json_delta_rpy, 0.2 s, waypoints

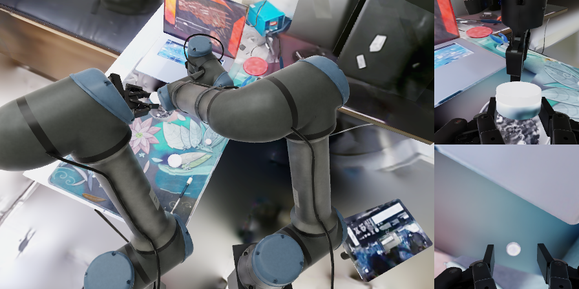R 619 -58 23, 2 1 -100, 0 -100 -1, 47. L 593 103 101, 22 -89 -39, -97 -24 0, 46. Camera -91 1 1000, 47 -10 -87, -11 -99 5

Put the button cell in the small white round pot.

{"right": {"position": {"x": 0.1, "y": 0.1, "z": 0.1}, "rotation": {"roll": -0.1, "pitch": 0.0, "yaw": 0.0}, "grip": 0.55}, "left": {"position": {"x": -67.2, "y": 80.7, "z": 19.7}, "rotation": {"roll": 4.7, "pitch": 0.9, "yaw": 0.5}, "grip": 0.07}}
